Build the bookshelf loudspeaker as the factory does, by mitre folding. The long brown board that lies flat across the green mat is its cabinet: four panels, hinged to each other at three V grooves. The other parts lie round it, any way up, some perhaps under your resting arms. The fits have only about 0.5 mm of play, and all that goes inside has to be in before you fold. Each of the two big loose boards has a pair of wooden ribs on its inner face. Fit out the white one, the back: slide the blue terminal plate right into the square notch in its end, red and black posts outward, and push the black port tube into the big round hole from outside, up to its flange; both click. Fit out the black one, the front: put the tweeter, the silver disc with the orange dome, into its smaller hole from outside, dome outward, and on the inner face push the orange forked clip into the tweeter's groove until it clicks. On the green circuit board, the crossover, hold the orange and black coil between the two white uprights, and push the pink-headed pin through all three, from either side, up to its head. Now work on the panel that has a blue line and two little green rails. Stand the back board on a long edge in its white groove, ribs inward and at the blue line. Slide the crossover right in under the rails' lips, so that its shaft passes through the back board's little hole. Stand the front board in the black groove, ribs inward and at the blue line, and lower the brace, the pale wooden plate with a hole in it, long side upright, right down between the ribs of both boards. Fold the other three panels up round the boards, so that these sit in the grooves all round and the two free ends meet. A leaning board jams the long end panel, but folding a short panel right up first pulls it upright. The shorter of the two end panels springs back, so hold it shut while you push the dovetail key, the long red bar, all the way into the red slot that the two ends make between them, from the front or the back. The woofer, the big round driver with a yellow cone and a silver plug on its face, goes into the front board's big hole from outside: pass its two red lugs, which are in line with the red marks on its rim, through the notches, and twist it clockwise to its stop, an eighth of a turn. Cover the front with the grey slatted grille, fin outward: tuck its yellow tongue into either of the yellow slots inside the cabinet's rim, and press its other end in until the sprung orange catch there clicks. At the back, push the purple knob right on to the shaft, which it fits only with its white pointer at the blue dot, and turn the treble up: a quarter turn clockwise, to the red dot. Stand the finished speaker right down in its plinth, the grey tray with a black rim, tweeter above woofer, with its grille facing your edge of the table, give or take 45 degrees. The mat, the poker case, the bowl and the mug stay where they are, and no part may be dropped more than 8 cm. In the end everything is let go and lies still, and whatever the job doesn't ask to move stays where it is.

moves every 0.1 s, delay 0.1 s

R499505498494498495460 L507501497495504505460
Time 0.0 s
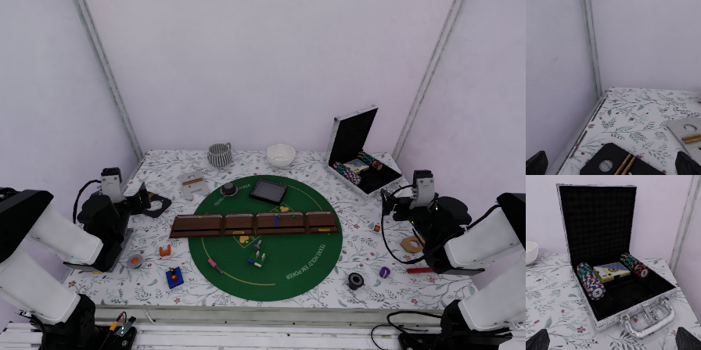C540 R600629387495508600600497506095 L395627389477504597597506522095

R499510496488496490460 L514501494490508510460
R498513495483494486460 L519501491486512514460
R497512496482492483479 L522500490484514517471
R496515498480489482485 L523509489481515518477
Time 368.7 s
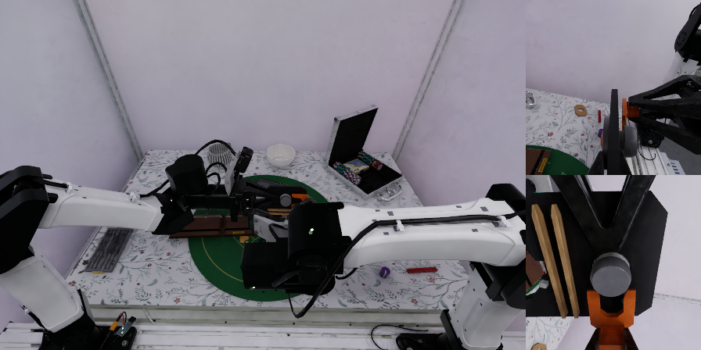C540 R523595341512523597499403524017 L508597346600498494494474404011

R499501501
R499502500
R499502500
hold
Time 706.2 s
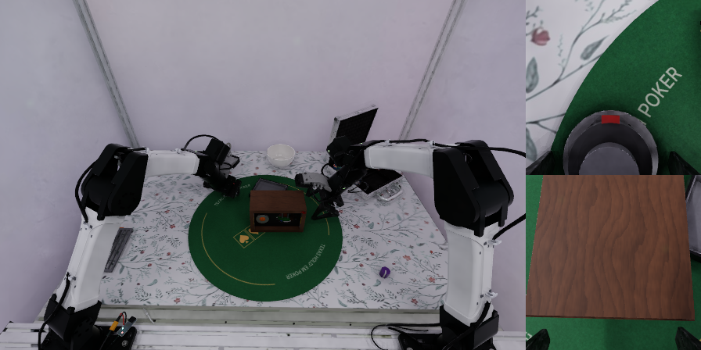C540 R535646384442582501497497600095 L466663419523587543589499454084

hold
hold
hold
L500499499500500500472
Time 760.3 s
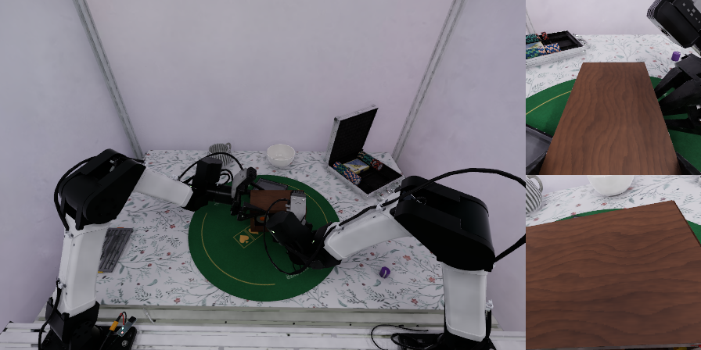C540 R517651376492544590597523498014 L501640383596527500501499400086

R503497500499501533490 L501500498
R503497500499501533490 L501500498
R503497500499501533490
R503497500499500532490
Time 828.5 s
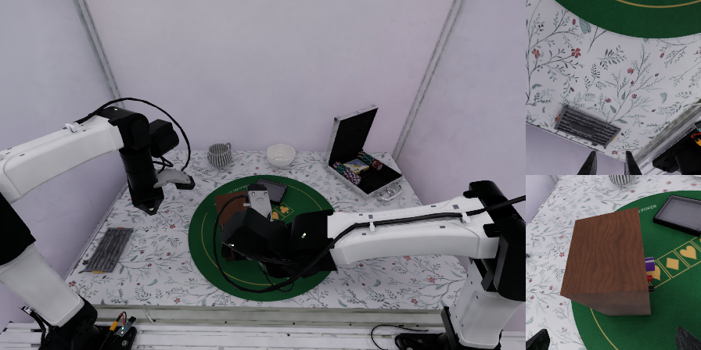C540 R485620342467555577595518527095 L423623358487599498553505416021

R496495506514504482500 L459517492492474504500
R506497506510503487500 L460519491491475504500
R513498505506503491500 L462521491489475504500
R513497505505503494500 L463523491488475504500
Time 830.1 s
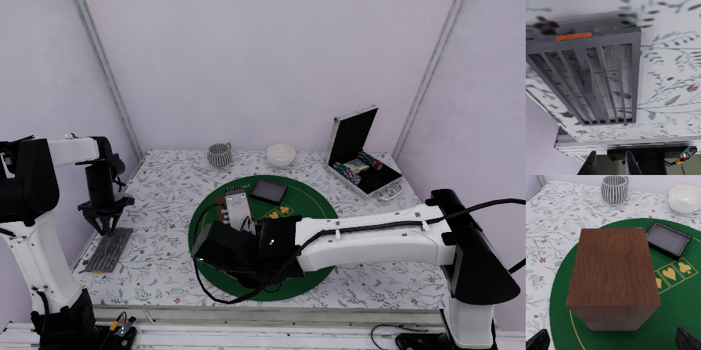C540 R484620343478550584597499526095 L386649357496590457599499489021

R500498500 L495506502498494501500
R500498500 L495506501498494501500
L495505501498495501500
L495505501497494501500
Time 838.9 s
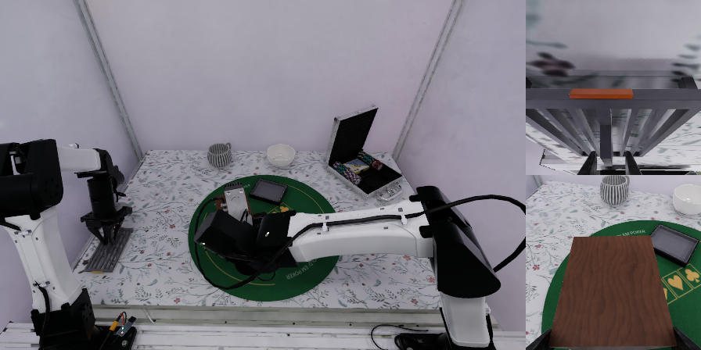C540 R482624351478549584597499525086 L384660357499589455600501499021

L498502495
L498501494
L498501494
L498501494
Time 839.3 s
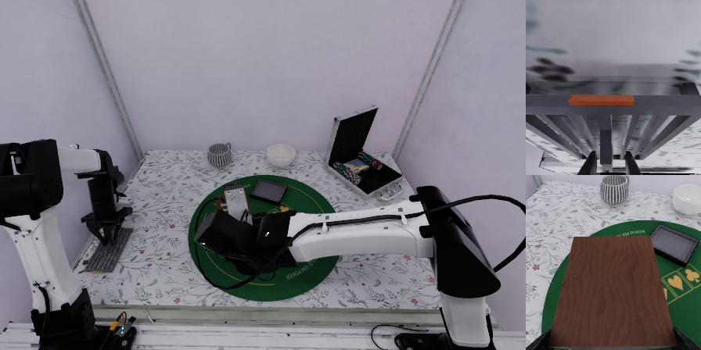C540 R482624351478549584597499525086 L384660357499589455600501499021

L498500495
L498500497
L498499498
hold
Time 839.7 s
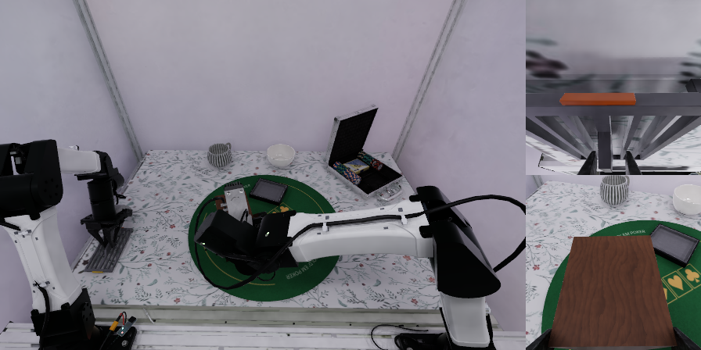C540 R482624351478549584597499525086 L384661356499589454600500498021

hold
hold
hold
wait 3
L500499501501500501479
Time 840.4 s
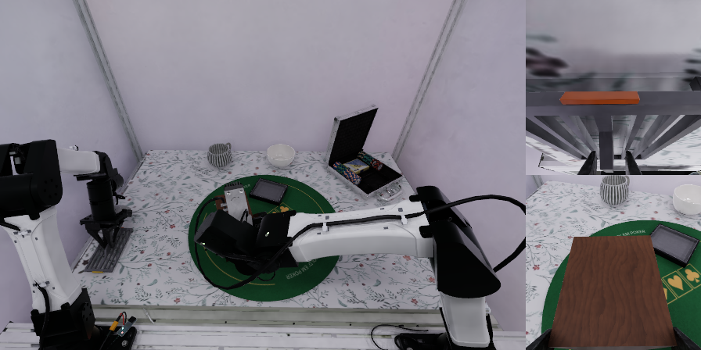C540 R482624351478549584597499525086 L383661356499589454600500498021

L500499501501500501479
L500500500500500501490
hold
hold
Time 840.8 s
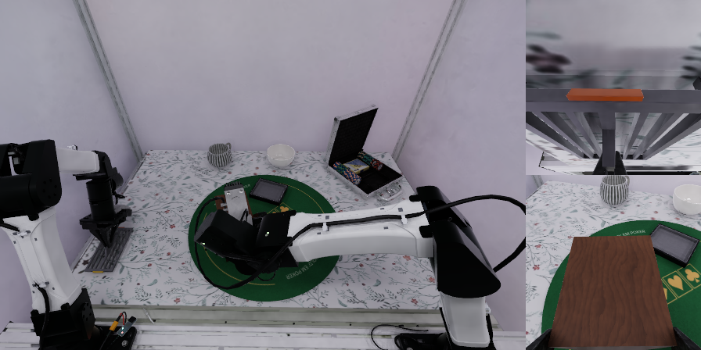C540 R482624351478549584597499525086 L383660356499589455600500498005

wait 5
L500490500
L500480500
L504469500502500499496
L507459501504501497496
L516455500510502493496
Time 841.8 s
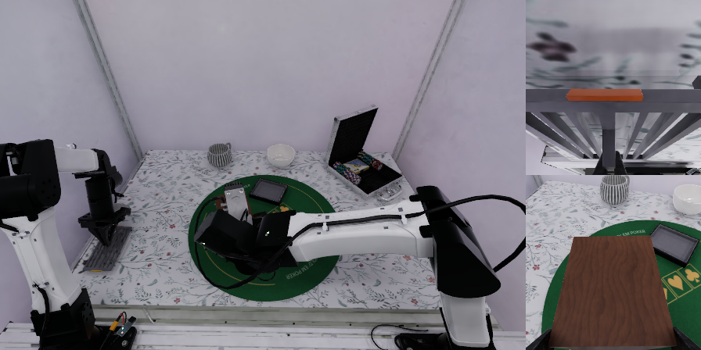C540 R482624351478549584597499525086 L383656356498590456600501498005

L525457499514503489496
L532465498517504485496
L538474496518506483496
L539483496518508481496
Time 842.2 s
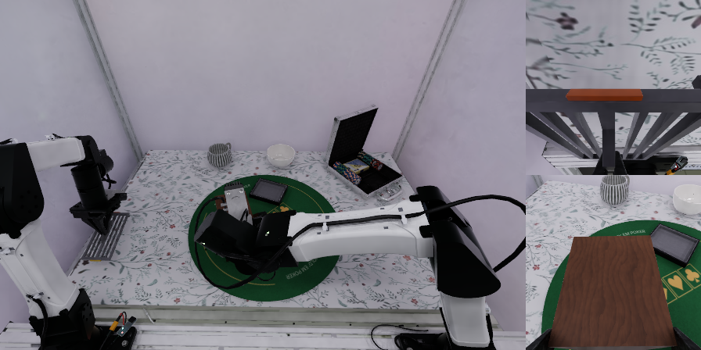C540 R482624351478549584597499525086 L388644356504596472600495496005

L539488501520509481496
L538490507522510481496
L538490511524510481496
L538491512524511481495
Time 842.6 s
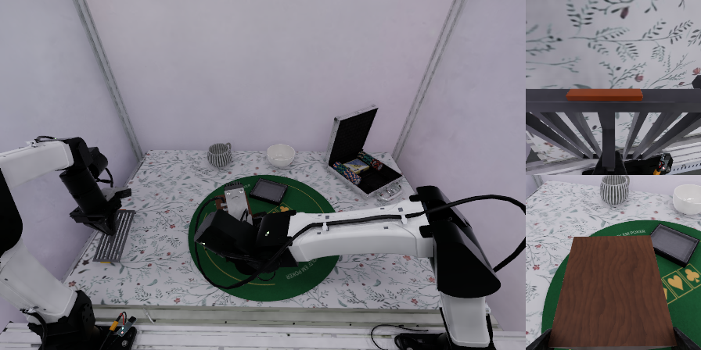C540 R482624351478549584597499525086 L396640353514598486598484488006

L538491513525512480495
L538491513525513480495
L538490514526514481495
L538490515526515481495
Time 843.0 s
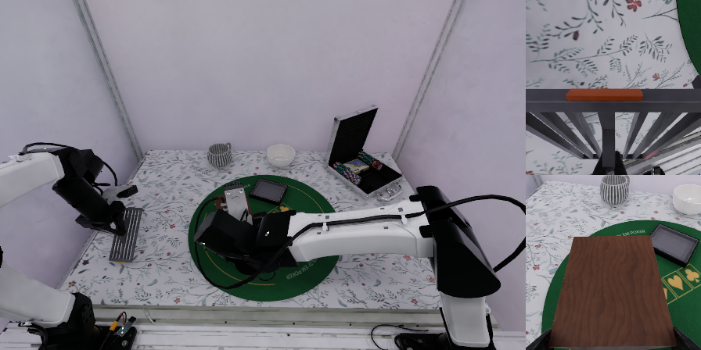C540 R482624351478549584597499525086 L406639352529596505593473474006

L539490515526515481495
L538490516526516481495
L538490515526516481495
L538489516527517481495
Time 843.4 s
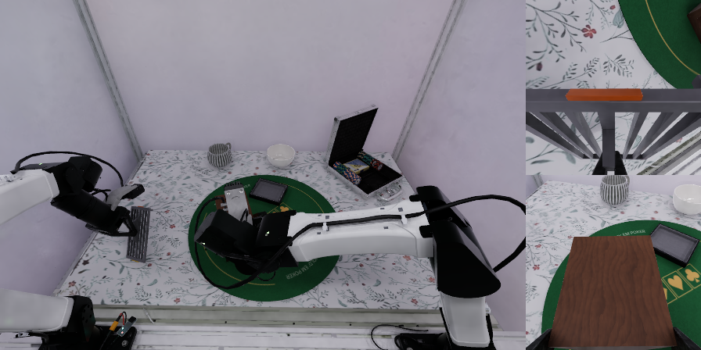C540 R482624351478549584597499525086 L413638352540590517586468461006

L538489516528518481495
L538489516528518482495
L538488515529519482495
L538488515529519482495
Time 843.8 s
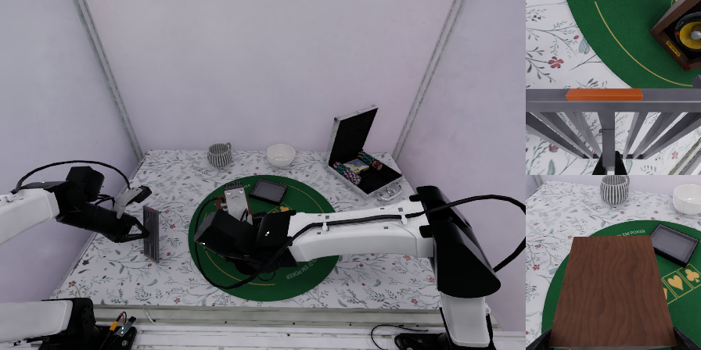C540 R482624351478549584597499525086 L422640352554580526576467445006

L538486515530520482495
L538486515530520482495
L537486514530520482495
L537485513531521482495
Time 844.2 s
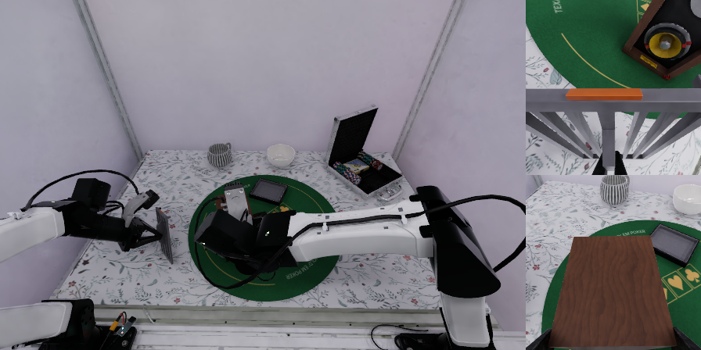C540 R482624351478549584597499525086 L430642352567568531564470429006

L536485512531521482495
L536485511531522483495
L536488510530522483495
L539488509530521484495
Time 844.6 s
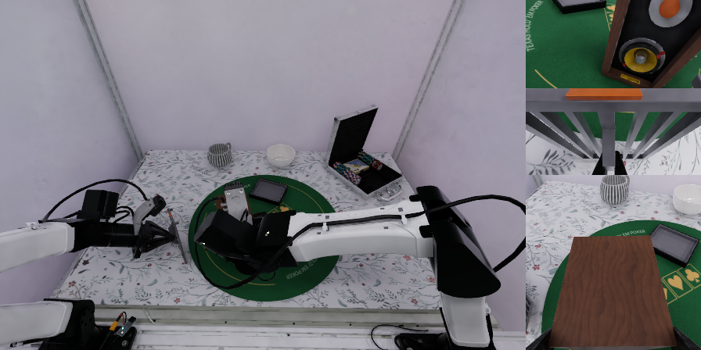C540 R482624351478549584597499525086 L438644353579553532549478416006

L540487508529520485495
L534486506525516487495
R498500499 L533486503519514489495
R498500499 L528486502513511491496
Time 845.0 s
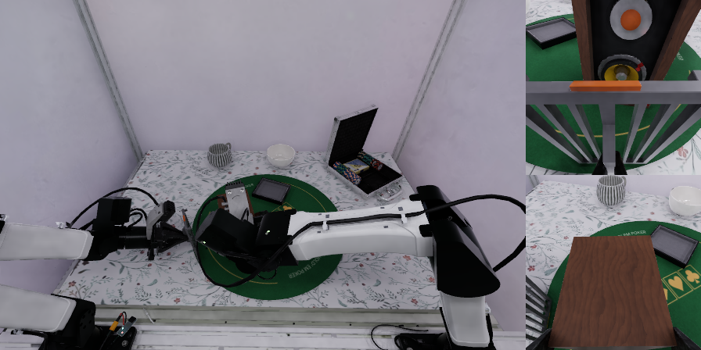C540 R483624352480549585597498524086 L448645354587539528534492406005

R498500499 L524487503510508493496
R498500499 L520487504508507494496
R498500499 L517488505508507495496
R498500499 L515489506507507496496
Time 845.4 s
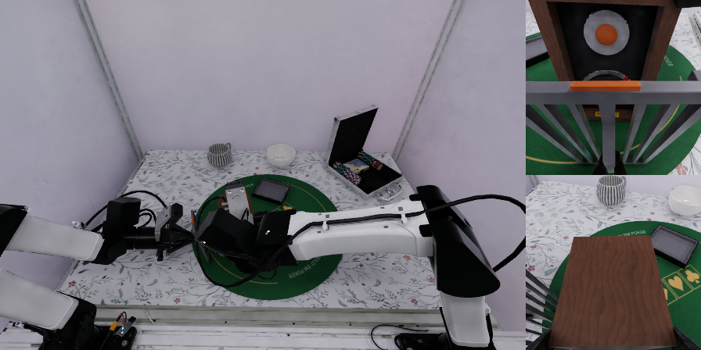C540 R483624352480549585597498524086 L454645353591535523527495404005

R498500499 L515489507507508496496
R498500499 L516487508508509496495
R498500499 L516487507508510496495
R498500499 L514487505508510496495
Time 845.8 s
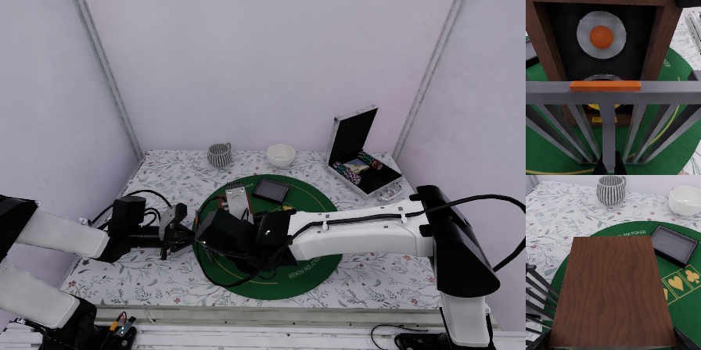C540 R483624352480549585597498524086 L456645354591535521524495403006

L511487504508509496495
R498500499 L509488502507507496495
L508489501505507496495
L507490501505506496495
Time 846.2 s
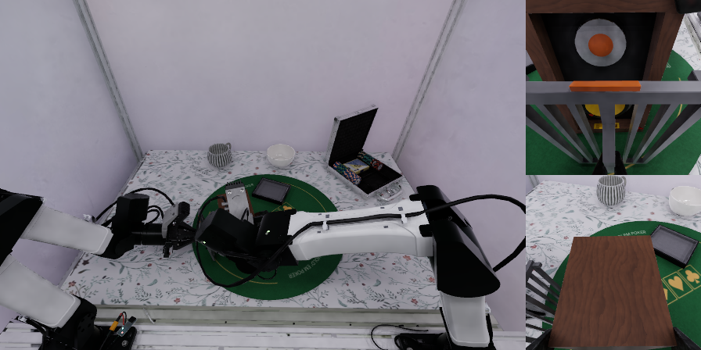C540 R483624352480549585597498524086 L458645355592535519521498402006

L507490501505506496495
L506491501505505496495
L505491501504504497495
L503493501504503498495
